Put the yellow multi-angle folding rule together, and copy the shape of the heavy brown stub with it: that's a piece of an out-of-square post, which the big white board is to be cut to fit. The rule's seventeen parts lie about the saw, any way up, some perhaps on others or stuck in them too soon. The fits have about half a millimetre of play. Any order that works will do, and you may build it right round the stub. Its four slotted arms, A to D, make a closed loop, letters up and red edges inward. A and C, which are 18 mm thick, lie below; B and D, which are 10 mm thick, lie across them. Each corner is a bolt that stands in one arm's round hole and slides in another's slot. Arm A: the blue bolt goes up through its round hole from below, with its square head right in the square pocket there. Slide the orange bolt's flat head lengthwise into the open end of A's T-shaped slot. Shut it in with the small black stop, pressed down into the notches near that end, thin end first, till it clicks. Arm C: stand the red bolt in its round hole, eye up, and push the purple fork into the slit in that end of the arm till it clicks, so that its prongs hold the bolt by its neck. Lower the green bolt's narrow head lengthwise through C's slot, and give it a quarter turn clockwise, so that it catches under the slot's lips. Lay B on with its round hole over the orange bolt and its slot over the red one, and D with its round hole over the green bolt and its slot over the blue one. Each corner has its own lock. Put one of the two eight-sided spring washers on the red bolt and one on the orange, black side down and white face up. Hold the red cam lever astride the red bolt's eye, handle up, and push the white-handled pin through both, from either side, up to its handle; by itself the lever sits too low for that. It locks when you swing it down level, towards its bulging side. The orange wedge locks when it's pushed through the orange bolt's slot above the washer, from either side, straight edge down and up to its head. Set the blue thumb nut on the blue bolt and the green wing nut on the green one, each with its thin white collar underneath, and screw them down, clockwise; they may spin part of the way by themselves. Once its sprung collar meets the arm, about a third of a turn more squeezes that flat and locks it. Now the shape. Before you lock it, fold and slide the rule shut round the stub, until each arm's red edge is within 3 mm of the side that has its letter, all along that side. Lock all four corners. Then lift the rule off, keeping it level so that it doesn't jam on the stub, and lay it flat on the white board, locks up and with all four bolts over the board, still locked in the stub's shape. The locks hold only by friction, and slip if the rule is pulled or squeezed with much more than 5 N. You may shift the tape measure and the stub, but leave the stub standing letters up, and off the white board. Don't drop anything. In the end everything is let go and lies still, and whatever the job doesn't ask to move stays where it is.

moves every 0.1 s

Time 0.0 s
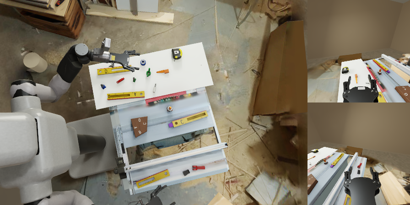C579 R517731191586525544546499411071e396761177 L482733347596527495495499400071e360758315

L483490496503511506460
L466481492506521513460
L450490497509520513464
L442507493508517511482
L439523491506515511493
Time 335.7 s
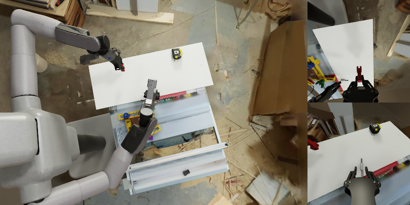C579 R499775321513574567598502479033e449735209 L458757351525597502492500600016e367685370

hold
R502499499
R502499500
hold
R501498500
R501498500
R501498500
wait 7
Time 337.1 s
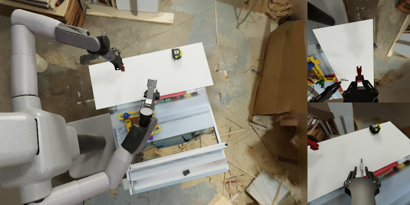C579 R499774321513574567598502479033e449734208 L458757351525597502492500600016e367685370

R503505501499499499489
R506509502498499499489
R505511503499499499493
R502509504
R500509503
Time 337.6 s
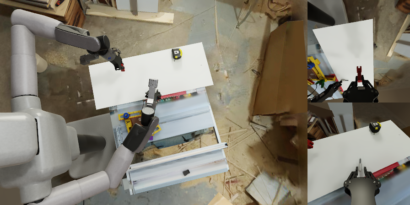C579 R501778322513574566598500480023e450733210 L458757351525597502492500600016e367685370

R499508503e503496501
R499506503e504495500
R502505501
R502505501
R500506503
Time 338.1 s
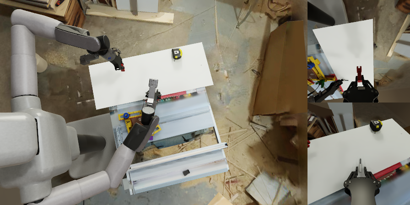C579 R501781322513574566598500480023e450732210 L458757351525597502492500600016e367685370

R499504503
R499502501
hold
hold
hold
R499501501500500500477
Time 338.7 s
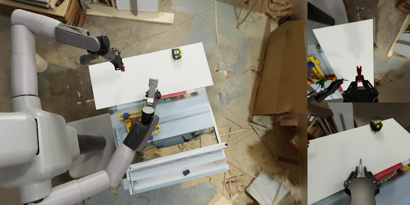C579 R501781323513574566598500480018e450732211 L458757351525597502492500600016e367685370

R499501501500500500477
R499501500500500500489
R499501500500500500490
R499501500500500500490
R500501500499500500490
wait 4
R500497500
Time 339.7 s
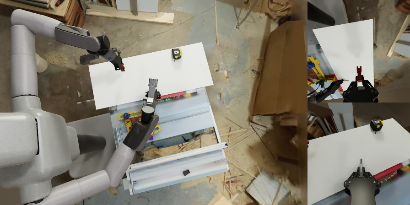C579 R501782323513575565598500480011e450732211 L458757351525597502492500600016e367685370

R500494500
R500490500
R500487500
R501486500
R501486501
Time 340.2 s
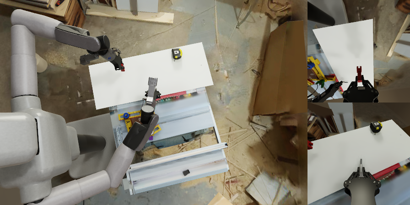C579 R501778323513575565598500480011e452731209 L458757351525597502492500600016e368684370

R500473483503497503490 L508483482
R499460465505494506490e520486458 L516466465
R506464447504495505490e518487444 L525468451
R506474439502495503490 L527478447
R502482436502496503490 L526487442
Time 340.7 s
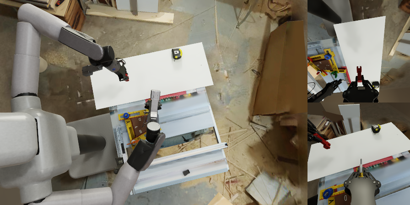C579 R499763302499572570599510490011e456727189 L467746329525597502491501600016e382674368

R502485436502497503490 L527491442
R500490435502497503490 L527494442
R500492434502497503490 L527496443e553470469
R500496433502497504490 L527499442e552473463
R501498433502497504490 L527500443
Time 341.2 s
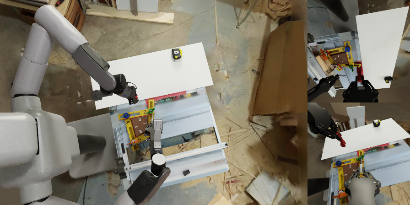C579 R497758270489568572599517498011e452723163 L479743299525597502492500600016e408661353

R500503432502496504490 L527503442
R500506433502496504490 L527505440500500501490
R500520440503495506490e484496474 L527509441
R500532446504494508490 L527512441e539499446
R500531468501497505490 L524524447e534506448
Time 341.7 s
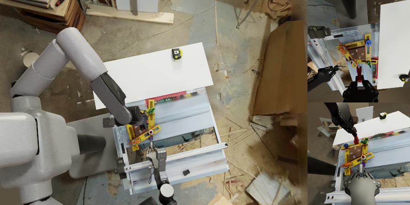C579 R496766241476563574596526510011e445719149 L492747269524597501492501600016e428659331

R502522489 L522533455
R499508501 L512531476
R499504501e503492497 L503522492
Re503491497 L501511502
R502499498 L500505501
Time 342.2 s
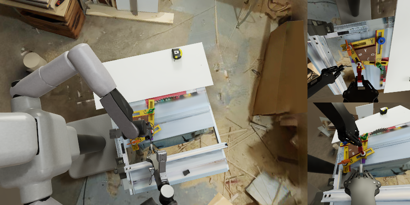C579 R496771240475563574596527510011e445718148 L496757260524597502492500600016e436664320

R502498499
hold
hold
hold
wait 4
L502502500500506502490
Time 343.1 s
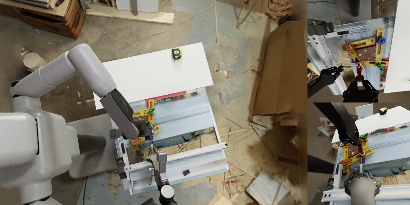C579 R496770240475563574596526510011e445718148 L496757260524597502494500600016e436665320

L502505499500512504490
L501504500500507503490
hold
hold
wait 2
L499501500500499500490
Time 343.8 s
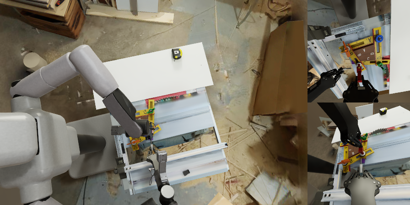C579 R496770240475563574596526510011e445718148 L497758260521598500502500600016e436666320

L499503500
L499506500
L499508500
L499506500
L499502500
